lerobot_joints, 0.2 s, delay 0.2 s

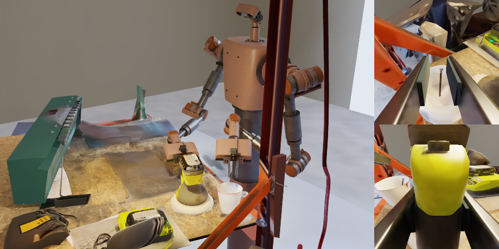R joints 127 -104 -132 -47 102 42 -92, 420 235 145, 12 99 -11, 99 -12 -1, 30. L joints -76 -92 152 -122 87 126 -77, 286 397 161, 39 78 -49, 90 -44 0, 19. Camera 945 1675 888, -32 -88 -34, -94 34 0
{"right_j1.pos": 126.5, "right_j2.pos": -104.2, "right_j3.pos": -132.1, "right_j4.pos": -47.3, "right_j5.pos": 102.4, "right_j6.pos": 42.5, "right_j7.pos": -91.6, "right_grip.pos": 39, "left_j1.pos": -76.5, "left_j2.pos": -92.2, "left_j3.pos": 152.5, "left_j4.pos": -121.8, "left_j5.pos": 86.8, "left_j6.pos": 126.5, "left_j7.pos": -77.2, "left_grip.pos": 25}

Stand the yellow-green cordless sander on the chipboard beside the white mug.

{"right_j1.pos": 128.4, "right_j2.pos": -102.9, "right_j3.pos": -136.9, "right_j4.pos": -47.8, "right_j5.pos": 104.7, "right_j6.pos": 39.9, "right_j7.pos": -90.0, "right_grip.pos": 0, "left_j1.pos": -76.5, "left_j2.pos": -92.2, "left_j3.pos": 152.5, "left_j4.pos": -121.8, "left_j5.pos": 86.8, "left_j6.pos": 126.5, "left_j7.pos": -77.2, "left_grip.pos": 25}
